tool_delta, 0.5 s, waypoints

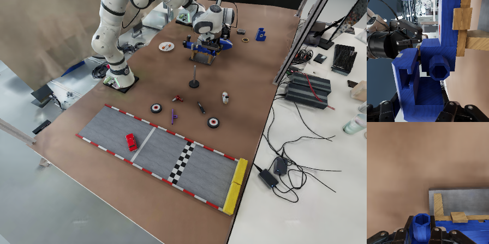R 216 754 1130, 12 96 24, -90 0 43, 29. L 306 732 1223, -18 -2 -98, 1 100 -2, 61. Camera 869, -1 83 56, 100 2 0

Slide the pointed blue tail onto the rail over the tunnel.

R499503503499500499471 L500504502499500500461
